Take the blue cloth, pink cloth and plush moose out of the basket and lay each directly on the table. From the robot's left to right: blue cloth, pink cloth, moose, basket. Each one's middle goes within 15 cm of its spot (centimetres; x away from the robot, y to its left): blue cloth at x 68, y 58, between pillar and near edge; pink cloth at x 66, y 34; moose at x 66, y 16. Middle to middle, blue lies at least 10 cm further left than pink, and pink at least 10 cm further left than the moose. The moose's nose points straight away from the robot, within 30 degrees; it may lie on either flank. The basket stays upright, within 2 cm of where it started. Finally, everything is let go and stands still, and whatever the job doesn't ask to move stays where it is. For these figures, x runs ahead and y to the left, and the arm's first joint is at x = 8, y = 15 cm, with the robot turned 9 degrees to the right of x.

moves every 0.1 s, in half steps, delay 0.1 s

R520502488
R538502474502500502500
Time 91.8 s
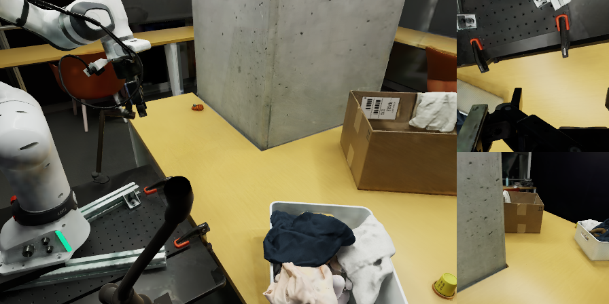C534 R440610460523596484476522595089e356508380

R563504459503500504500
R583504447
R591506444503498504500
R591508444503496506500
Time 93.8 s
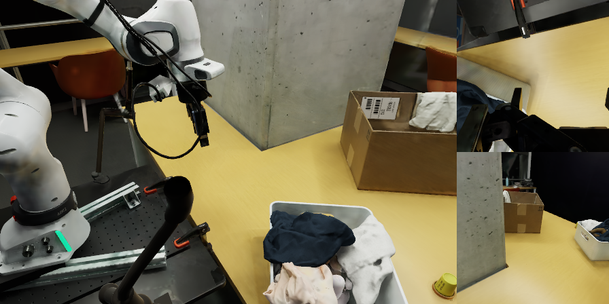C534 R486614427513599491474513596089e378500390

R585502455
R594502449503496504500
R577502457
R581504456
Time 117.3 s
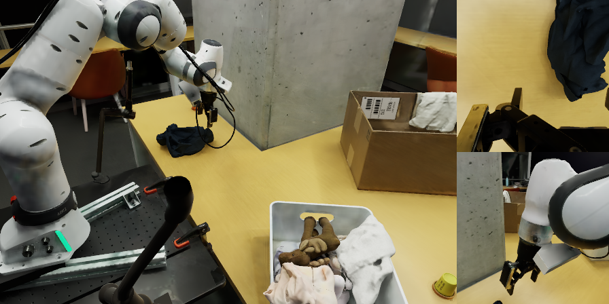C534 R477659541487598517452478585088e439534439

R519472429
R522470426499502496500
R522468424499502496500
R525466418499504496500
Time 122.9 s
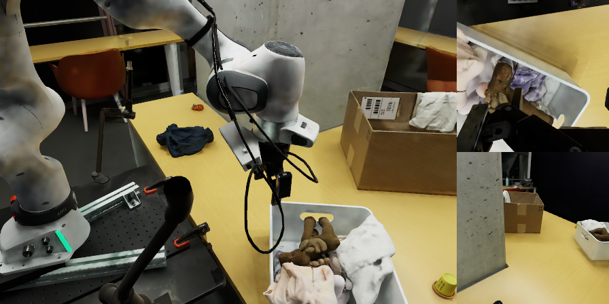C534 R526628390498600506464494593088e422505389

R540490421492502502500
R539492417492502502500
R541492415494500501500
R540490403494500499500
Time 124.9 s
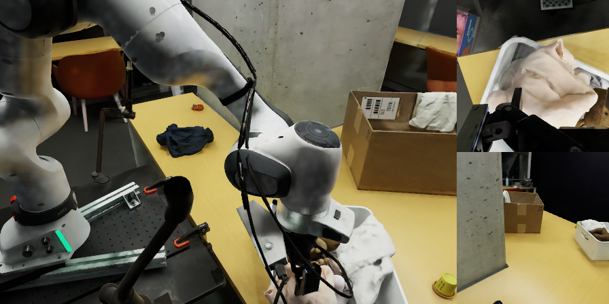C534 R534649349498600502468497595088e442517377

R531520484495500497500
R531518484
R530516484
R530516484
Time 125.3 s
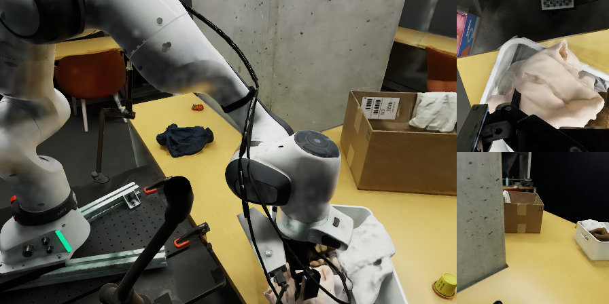C534 R534653348498600502468498595088e444518377

R530516486
R530512486
R530508486
R530502486
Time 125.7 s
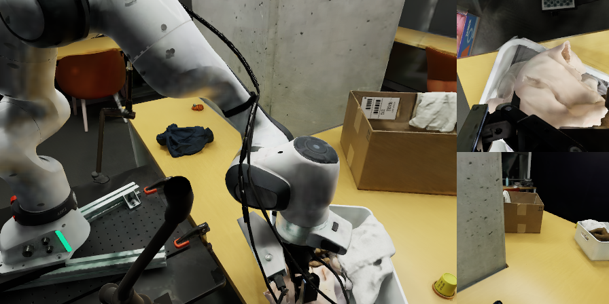C534 R534655348498600502468498595088e445519376

R530498486
R530498486
R528498486
R524500487
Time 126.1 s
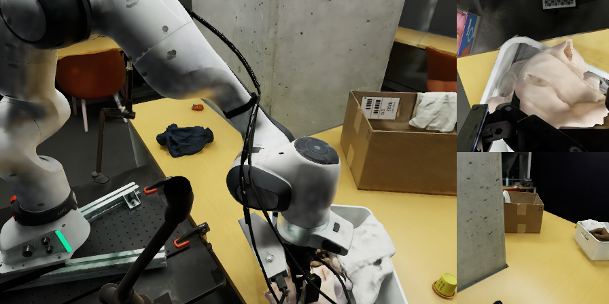C534 R535656348499600501468498595088e445520376

R517502491
R509502492
R503500493
R499498496
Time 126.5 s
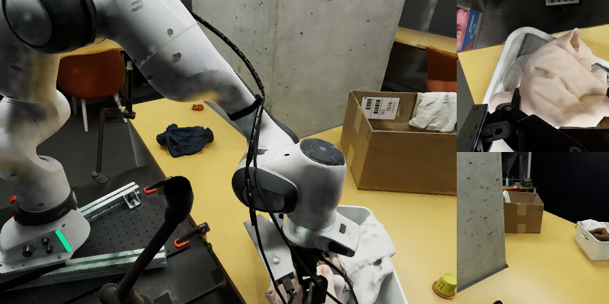C534 R538656347499600501468499595088e447521376

R498496498
R496496501
R496498503
R496498503
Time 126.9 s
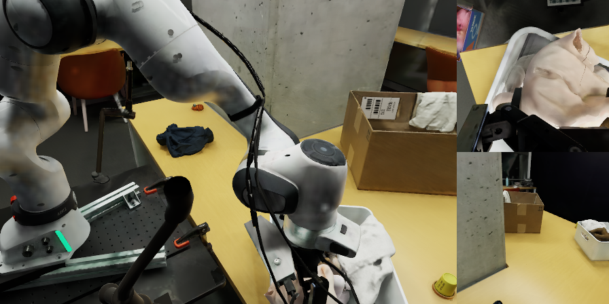C534 R538656346499600500467500595088e447522376

R496498503
R496498503
R496498503
R496498503
R496498503
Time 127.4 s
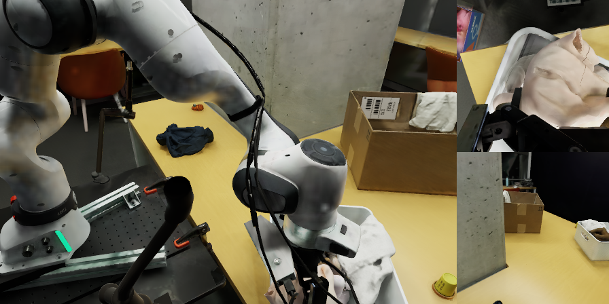C534 R538656346499600500468500595088e447522376

R496498503
R496498503
R496498503
R496498501
R496498501
R496498501
R496498501
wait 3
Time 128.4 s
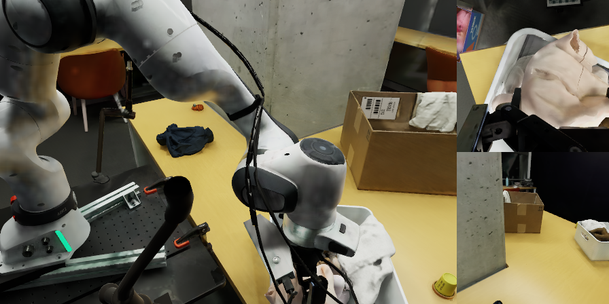C534 R538656347499600500468500595088e447521376

hold
hold
R502500500500500500460
R502500500500500498460
R502500500500500498460
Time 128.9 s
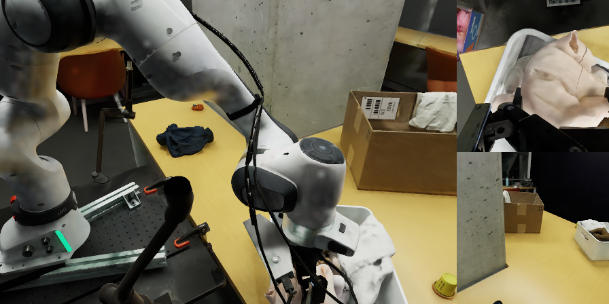C534 R538656347499600500468500595081e446521376

R500500500500500500460
R500500500500500500460
R500500500500500500460
R500500500500500500460
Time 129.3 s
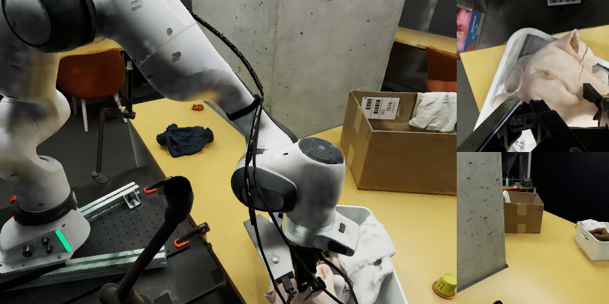C534 R538656347500600500468500595041e446521376

R500500500500500500464
R500500500500500500474
R500500500500500500482
R500500500500500500483
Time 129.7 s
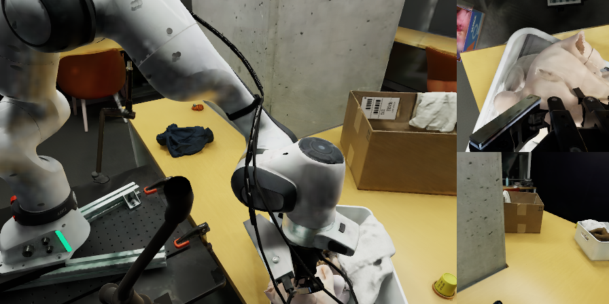C534 R538656347500600500468500595017e446521376

R500500500500500500483
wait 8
R500478500
R500456500
R495416507
R489384516
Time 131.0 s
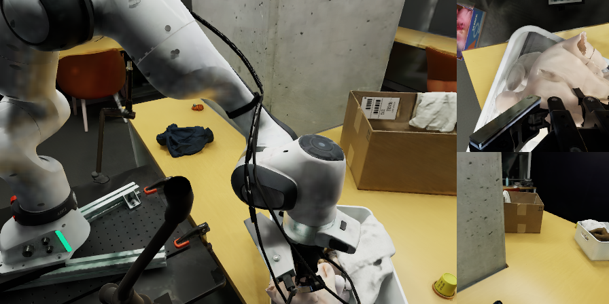C534 R539653346501600499468501595017e445520377

R478370533
R470368546
R471410538
R474450525
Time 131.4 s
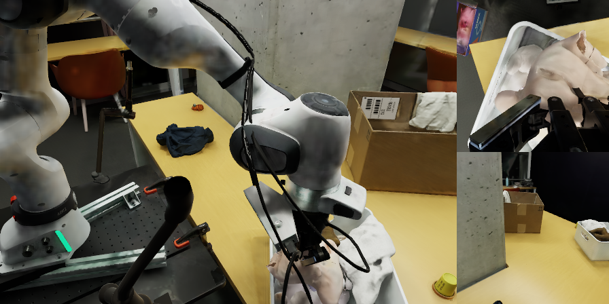C534 R538636350502600499468501595017e437513379

R480484512
R486502503
R492504500
hold
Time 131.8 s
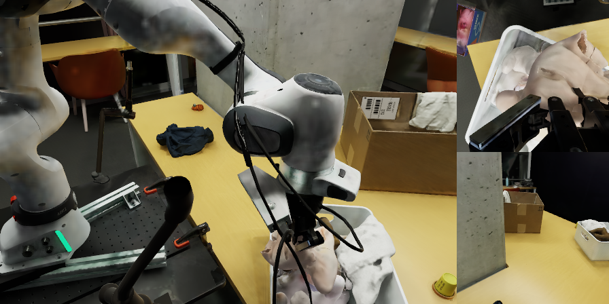C534 R536632353501600499468501595017e433510381

hold
R504498497
R506496497
R506496497
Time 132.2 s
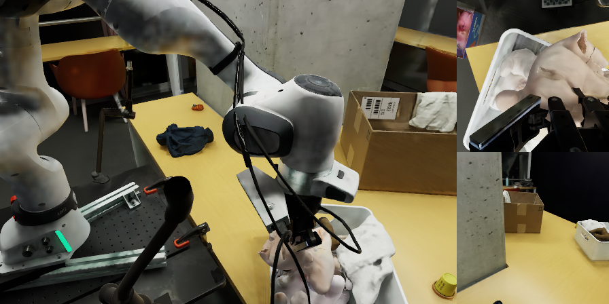C534 R535632353500600500468500595017e433510381

R506496497
R506498497
R504500499
hold
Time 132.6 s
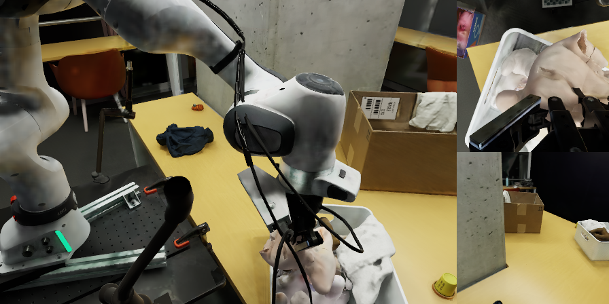C534 R535631352500600500468500595017e433510381

R502504502
R502504502
R502504502
R502504502
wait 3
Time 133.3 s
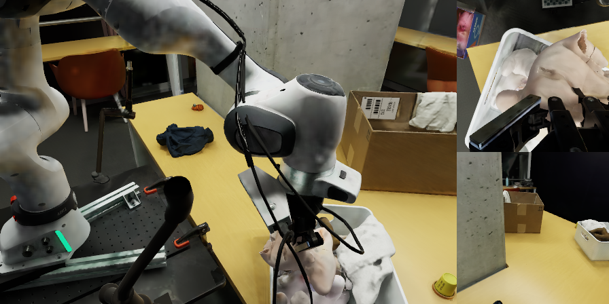C534 R535632352500600500468500595017e433510381

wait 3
R494500522
R490500545500498500490
R483500570500496500490
R475500590
R466496596500496500490
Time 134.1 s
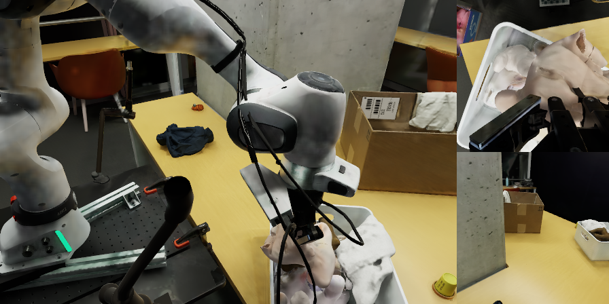C534 R536632358499600500467499594017e433510382

R462492599500496498490
R460490597499496496490
R457490596497496496490
R464492568497496494490
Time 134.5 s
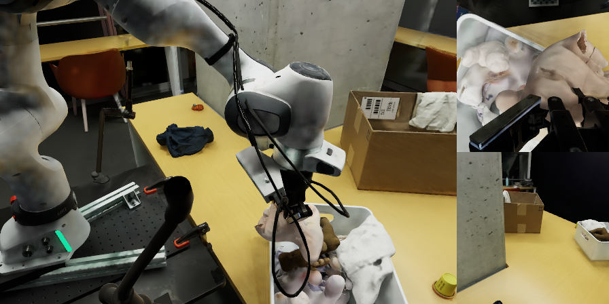C534 R533633373498600501464498593017e431509385

R465492570499496494490
R465494572499498494490
R463494584499498494490
R470494567
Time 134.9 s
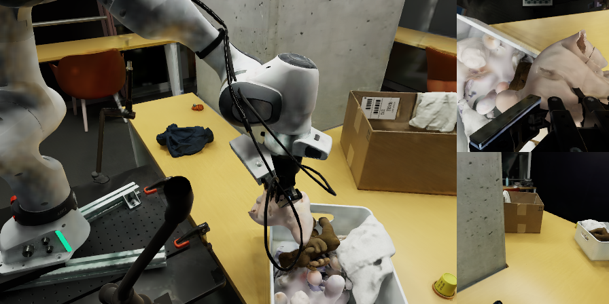C534 R530632384498600501462498592017e428507388

R469496571499496494490
R467496574499496494490
R463498583499496496490
R468498565
